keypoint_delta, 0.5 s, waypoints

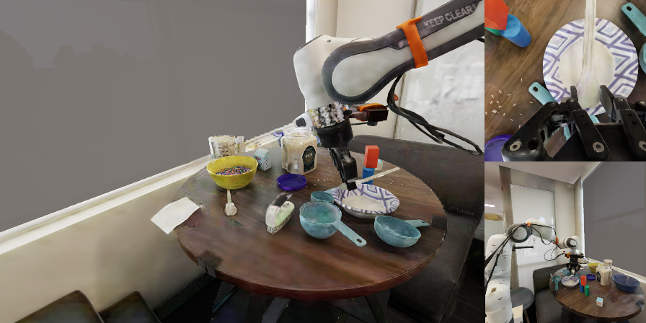R 244 301 540, 29 95 -5, -7 -3 -100, 36. Camera 374, -3 38 93, 100 9 0

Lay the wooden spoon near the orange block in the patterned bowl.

R521546487511494463512498534
